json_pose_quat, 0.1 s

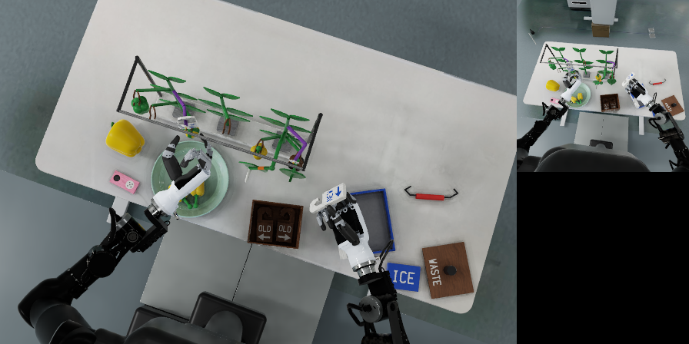R 434 -116 286, 45 62 64, 73 15 -66, 41, tips -27 112 188, -31 175 207, -38 125 157, -59 130 148, -79 136 140. L 463 226 236, 90 43 2, 43 -90 1, 45, tips 9 109 197, 11 187 203, 23 127 151, 45 133 146, 66 138 140. Camera 279 -9 1560, 12 5 -99, 35 -94 0
{"right": {"position": [0.434, -0.116, 0.286], "rotation": [0.759, -0.423, 0.020, -0.495], "gripper": 0.041, "thumb": [-0.027, 0.112, 0.188], "index": [-0.031, 0.175, 0.207], "middle": [-0.038, 0.125, 0.157], "ring": [-0.059, 0.130, 0.148], "little": [-0.079, 0.136, 0.140]}, "left": {"position": [0.463, 0.226, 0.236], "rotation": [0.153, -0.682, -0.157, -0.697], "gripper": 0.045, "thumb": [0.009, 0.109, 0.197], "index": [0.011, 0.187, 0.203], "middle": [0.023, 0.127, 0.151], "ring": [0.045, 0.133, 0.146], "little": [0.066, 0.138, 0.140]}}

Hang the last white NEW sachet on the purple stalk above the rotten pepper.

{"right": {"position": [0.430, -0.111, 0.294], "rotation": [0.782, -0.385, 0.091, -0.482], "gripper": 0.025}, "left": {"rotation": [0.154, -0.683, -0.157, -0.697], "gripper": 0.051, "index": [0.011, 0.186, 0.203]}}
